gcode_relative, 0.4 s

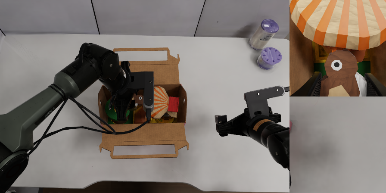R 250 -255 190, 56 12 -82, 21 -98 0, 96. L 292 34 199, 1 -28 -96, -100 3 -2, 41. Camera 10 5 863, 40 -1 -91, 0 -100 1

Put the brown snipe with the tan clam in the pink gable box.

T1 G91 G1 X0.0 Y0.0 Z0.0 A0.0 B0.0 C0.0 S96.5
T2 G91 G1 X0.3 Y-0.4 Z-12.7 A0.7 B0.9 C0.2 S30.2
